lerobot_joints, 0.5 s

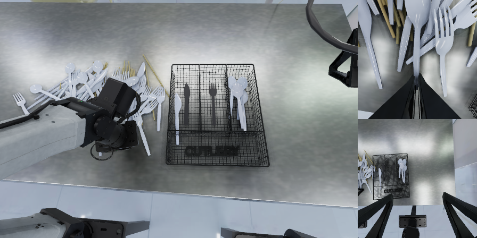R joints -13 76 98 -84 -7 -12, 271 -274 319, 49 1 -87, 1 -100 -1, 98. L joints -19 85 39 -35 -6 -31, 244 168 15, 19 5 -98, 23 -97 0, 8. Camera 62 -25 560, 43 8 -90, 8 -100 -5
{"right_j1.pos": -13.3, "right_j2.pos": 75.8, "right_j3.pos": 98.3, "right_j4.pos": -83.9, "right_j5.pos": -6.9, "right_j6.pos": -12.0, "right_grip.pos": 100, "left_j1.pos": -18.6, "left_j2.pos": 85.4, "left_j3.pos": 39.4, "left_j4.pos": -34.7, "left_j5.pos": -6.1, "left_j6.pos": -31.3, "left_grip.pos": 8}

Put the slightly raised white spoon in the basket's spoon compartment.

{"right_j1.pos": -13.3, "right_j2.pos": 75.8, "right_j3.pos": 98.3, "right_j4.pos": -83.9, "right_j5.pos": -6.9, "right_j6.pos": -12.0, "right_grip.pos": 100, "left_j1.pos": -18.7, "left_j2.pos": 79.0, "left_j3.pos": 50.2, "left_j4.pos": -52.2, "left_j5.pos": -6.0, "left_j6.pos": -31.4, "left_grip.pos": 2}
